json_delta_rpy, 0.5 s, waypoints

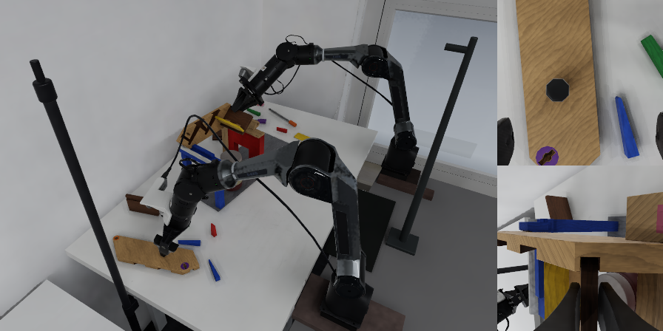R 470 -23 231, 39 70 -60, -10 -62 -78, 10. L 418 381 88, 35 2 -94, 23 -97 7, 88. Camera -27 787 775, 38 -68 -63, -87 -49 0

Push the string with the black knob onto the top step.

{"right": {"position": {"x": 0.0, "y": -0.1, "z": 0.0}, "rotation": {"roll": 0.0, "pitch": 0.1, "yaw": 0.1}, "grip": 0.00}, "left": {"position": {"x": 22.6, "y": 22.5, "z": -12.1}, "rotation": {"roll": 5.1, "pitch": -1.1, "yaw": 2.5}}}
